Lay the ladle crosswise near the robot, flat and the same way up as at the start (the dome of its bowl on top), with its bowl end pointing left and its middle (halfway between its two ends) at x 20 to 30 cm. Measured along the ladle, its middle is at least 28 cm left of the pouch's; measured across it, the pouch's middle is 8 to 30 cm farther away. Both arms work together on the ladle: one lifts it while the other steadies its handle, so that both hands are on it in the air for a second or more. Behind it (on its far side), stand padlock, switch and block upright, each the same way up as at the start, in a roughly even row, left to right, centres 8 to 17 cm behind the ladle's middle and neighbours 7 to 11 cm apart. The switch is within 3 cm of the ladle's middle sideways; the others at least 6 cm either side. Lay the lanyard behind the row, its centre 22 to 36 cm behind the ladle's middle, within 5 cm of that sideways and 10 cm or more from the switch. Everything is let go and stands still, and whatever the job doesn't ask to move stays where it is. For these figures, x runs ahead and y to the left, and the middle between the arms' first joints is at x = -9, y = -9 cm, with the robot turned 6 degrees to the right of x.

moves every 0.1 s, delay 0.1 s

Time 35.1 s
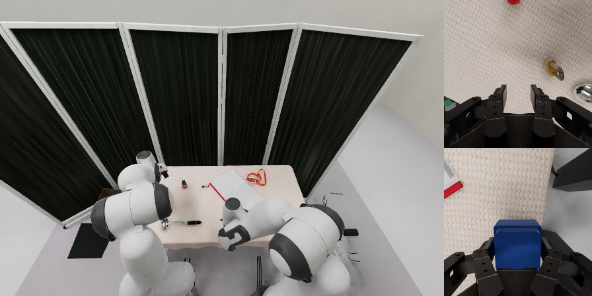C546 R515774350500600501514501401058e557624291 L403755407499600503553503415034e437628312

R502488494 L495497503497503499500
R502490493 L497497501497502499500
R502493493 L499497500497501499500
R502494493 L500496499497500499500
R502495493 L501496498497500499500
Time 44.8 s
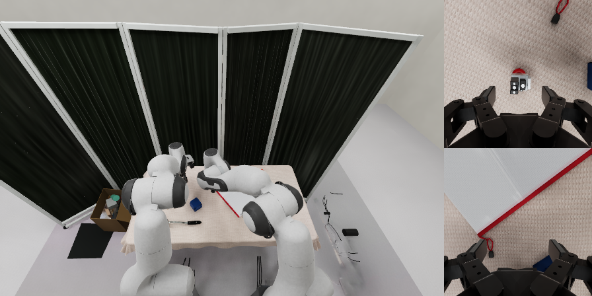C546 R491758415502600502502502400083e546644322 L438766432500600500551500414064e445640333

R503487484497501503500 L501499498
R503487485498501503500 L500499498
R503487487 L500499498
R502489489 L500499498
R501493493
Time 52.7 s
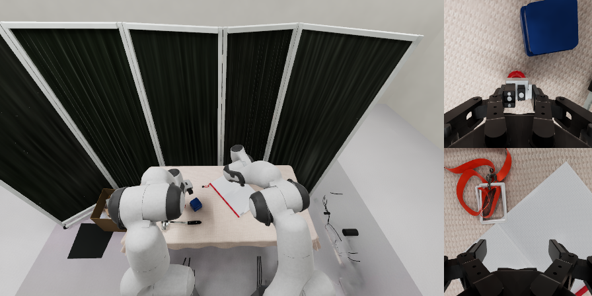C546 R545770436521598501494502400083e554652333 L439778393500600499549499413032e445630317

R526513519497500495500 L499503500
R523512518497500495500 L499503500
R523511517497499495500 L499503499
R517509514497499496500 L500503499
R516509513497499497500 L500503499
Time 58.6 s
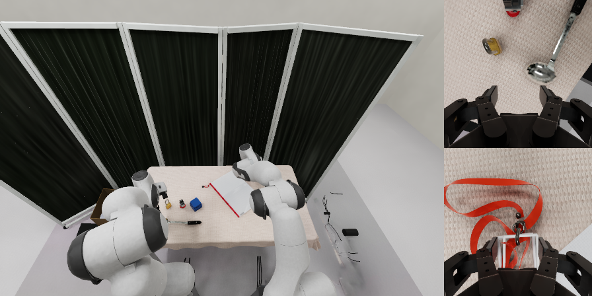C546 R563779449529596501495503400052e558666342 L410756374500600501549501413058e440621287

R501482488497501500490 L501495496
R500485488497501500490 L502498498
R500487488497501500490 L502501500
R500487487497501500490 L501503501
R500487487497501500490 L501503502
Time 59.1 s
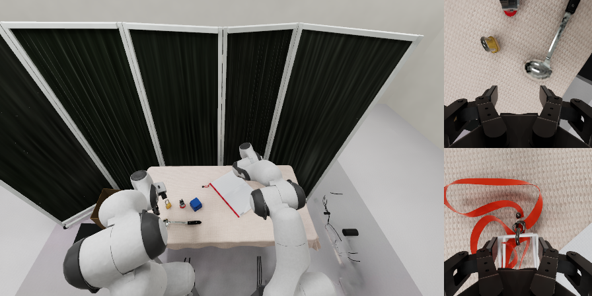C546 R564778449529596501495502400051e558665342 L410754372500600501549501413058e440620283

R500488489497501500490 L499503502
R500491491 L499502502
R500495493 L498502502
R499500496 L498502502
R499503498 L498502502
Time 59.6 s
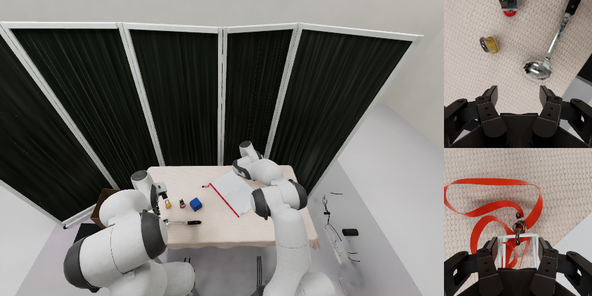C546 R564774446530595498494500400051e558662340 L410754372500600500549500413058e440620284

R499503500 L499501503
R499502502 L499500503
R499501503 L499499503
R499501503 L499499503
R499501503
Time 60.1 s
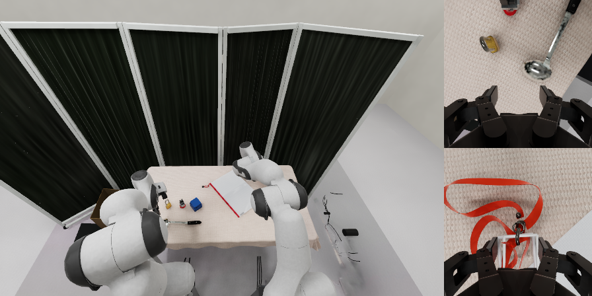C546 R564774446530595497494499400051e558662340 L410754372500600500549500413058e440620285

R499501503
R499501503
R500501503
R500501503
R486501502501494500490
R472502501501487500490
R459502498501481499490
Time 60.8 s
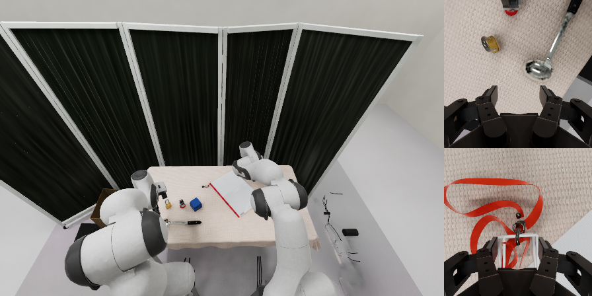C546 R561774446528596499497500400051e557662340 L410754373500600500549500413058e440620285

R453503494500478499490
R453501491500477498490
R455499490500476498490
R458496489501476498490
R459495489501476498490
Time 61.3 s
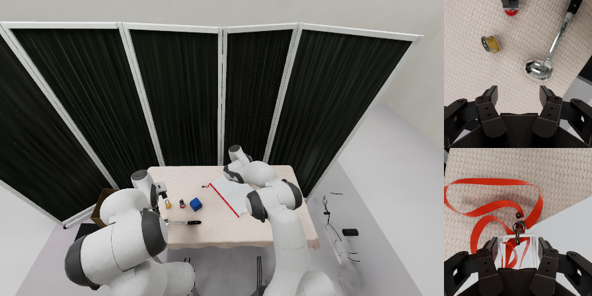C546 R543776445527596506522500402051e553661339 L410754373500600500549500413058e440620285

R459495489501476497490
R459495489501476497490
R458496489501476498490
R458496489501476498490
R459496490500475498490
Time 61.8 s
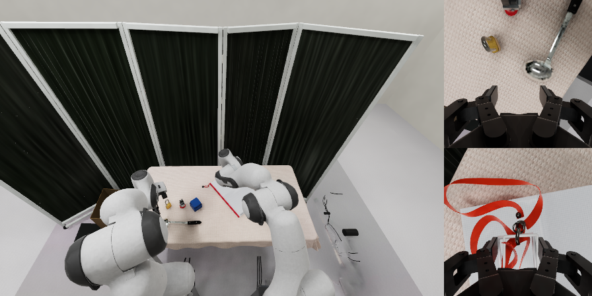C546 R523776442524596515551501414051e548659336 L410754373500600500549500413058e440620285

R459496490501475498490
R458496491501476498490
R458496491501476498490
R458497491501476497490
R458497492501476498490
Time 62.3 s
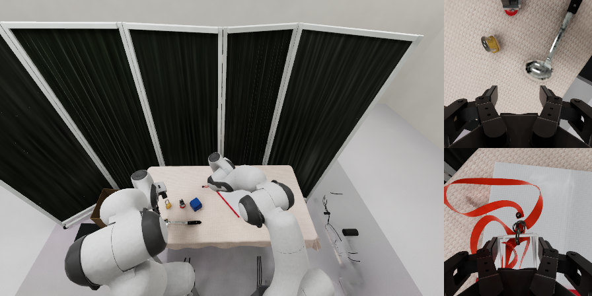C546 R507775439519596520572501431051e545659335 L410754373500600500549500413058e440620285

R457498493501476498490
R457499494501476498490
R457500496502476498490
R456502498502476498490
R455503499502476498490
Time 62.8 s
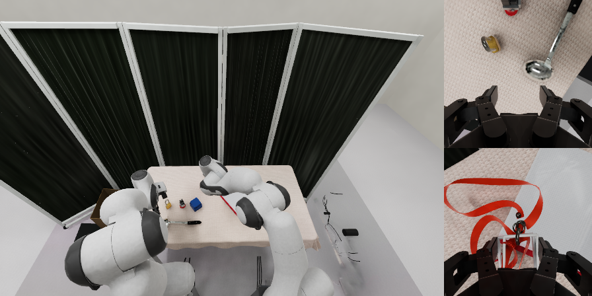C546 R488774434511596525590501457051e541660333 L410754373500600500549500413058e440620285

R453505501502476498490
R452506502502476499490
R452507503502476499490
R452507504502476499490
R452508504502476499490
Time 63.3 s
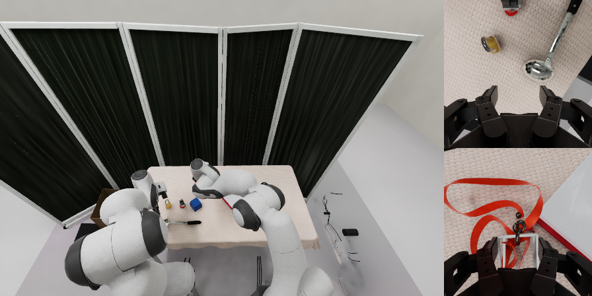C546 R472774431504596527598501482051e538662333 L410754373500600500549500413058e440620285

R451509504502476499490
R452510505502477499490
R465510506502483499490
R470512507502486499490
R475512508502489499490
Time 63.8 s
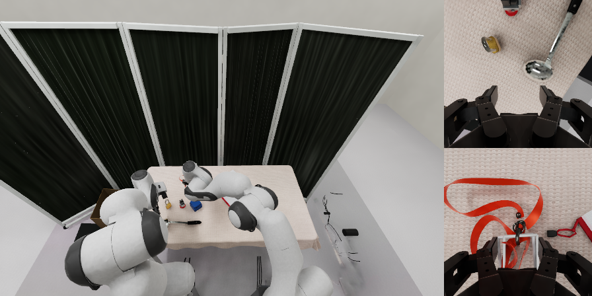C546 R454776428496596528599501510051e534669335 L410754373500600500549500413058e440620285

R476512507502491499490
R478511506502492498490
R485509506502495498490
R491511507502497498490
R495512508502498498490
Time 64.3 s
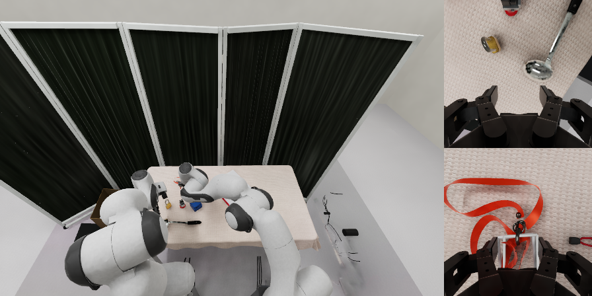C546 R448778428493596528598502518051e531674336 L410754373500600500549500413058e440620285

R498513508
R498514508
R497514508
R496514507
R497512507
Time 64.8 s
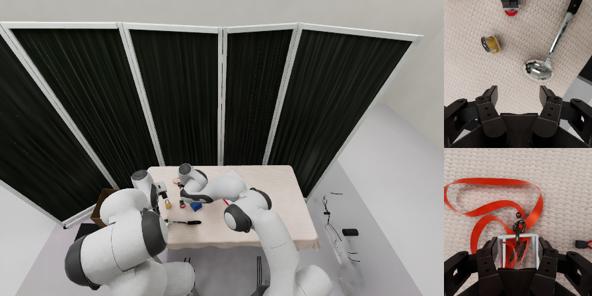C546 R447782429493596528598502519051e530677336 L410754373500600500549500413058e440620285

R498509507
R499506507
R500504507
R500503506
R500503506
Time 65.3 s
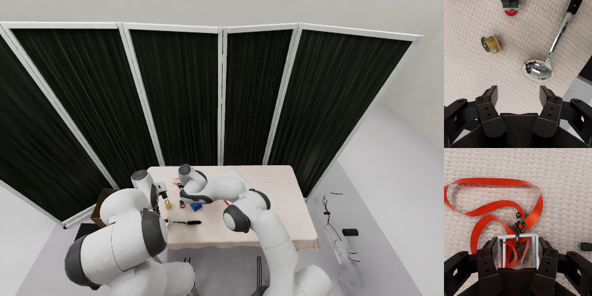C546 R446783429493596528598502519051e529679337 L410754373500600500549500413058e440620285

R500504504
R501503503
R501502501
hold
hold
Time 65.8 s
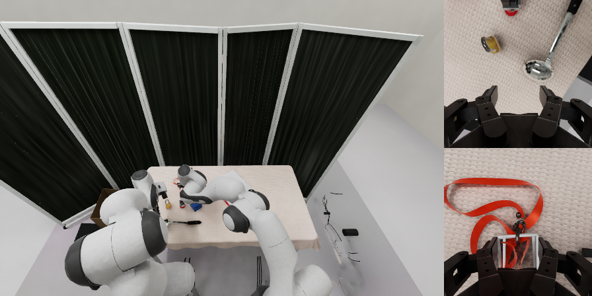C546 R445784430493595529598500521051e529681337 L410754373500600500549500413058e440620285

R502500499
R502500499
hold
hold
hold
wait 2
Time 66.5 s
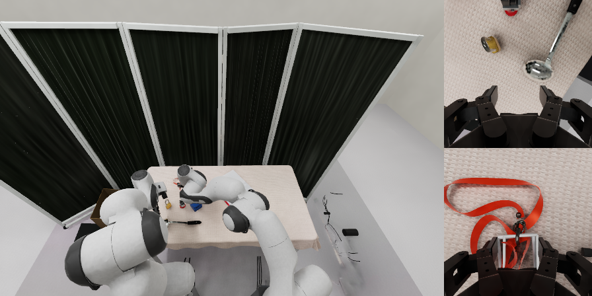C546 R446784430494595529598500520051e529681337 L410754373500600500549500413058e440620285

hold
R501500499500500500516
R501500499500500500516
R501499499500500500516
R500497499500500500509
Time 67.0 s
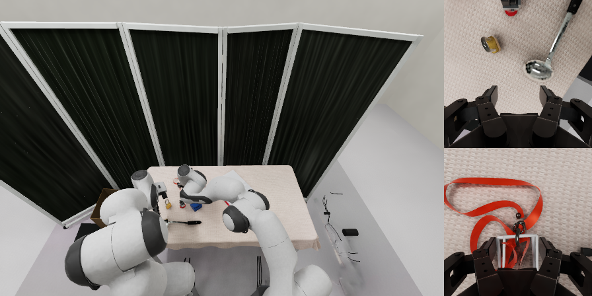C546 R446784430494595529598500520062e529680337 L410754373500600500549500413058e440620285

R499483495
R500470492
R501457488
R502448483
R503445477
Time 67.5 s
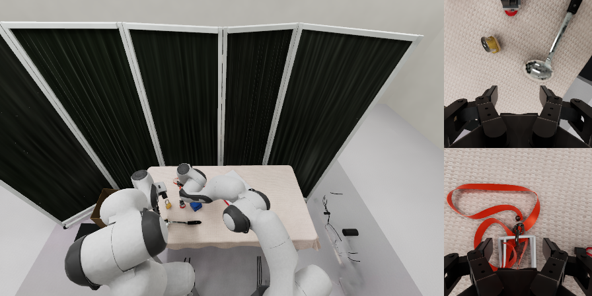C546 R446776431495595531598499519067e530675335 L410754373500600500549500413058e440620285

R504446473
R506448471497500501500
R507450471496500501500
R507465476496500501500
R506479481496500502500
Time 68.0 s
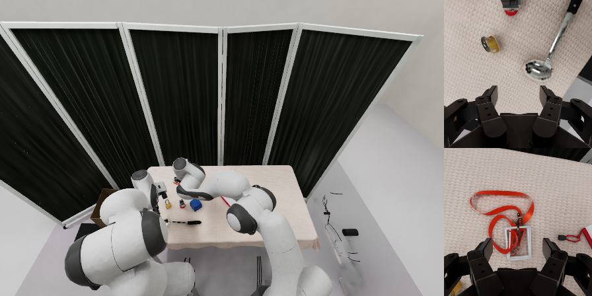C546 R446760426496595532598498519067e532664331 L410754373500600500549500413058e440620285

R504491485496500502500
R502499487496500503500
R501500489497499503500
R499498490497499503500
R498496493498499503500
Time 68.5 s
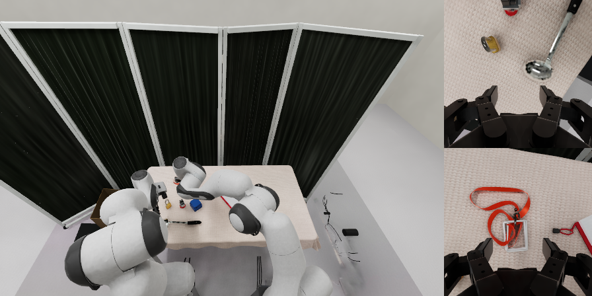C546 R448757423497595530598497519067e534659329 L410754373500600500549500413058e440620285

R498495496
R498496499
hold
hold
R499502502
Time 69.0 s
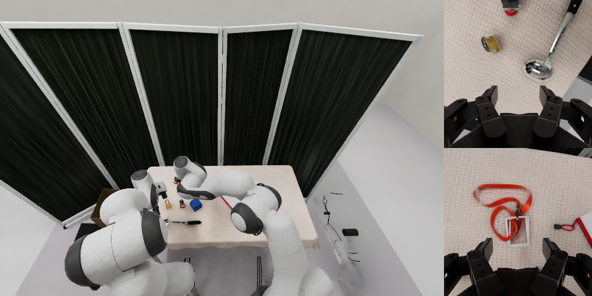C546 R448755421494596529598500519067e535658329 L410754373500600500549500413058e440620285

R499502502
R499501502
R499501502
R499501502
R499501502
R499501502
R499501502
R499501502
R499501502
R499501502
R499501502
R499501502
R499501502
R499501502
hold
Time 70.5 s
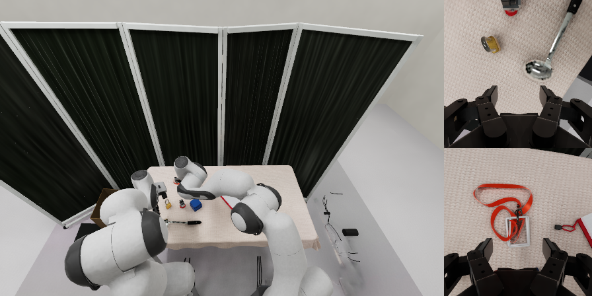C546 R448756422494596529598500520067e535658329 L410754373500600500549500413058e440620285

hold
hold
hold
hold
hold
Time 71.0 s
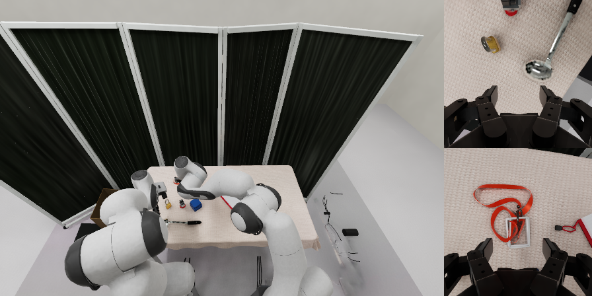C546 R448756422494596529598500519067e535658329 L410754373500600500549500413058e440620285

done
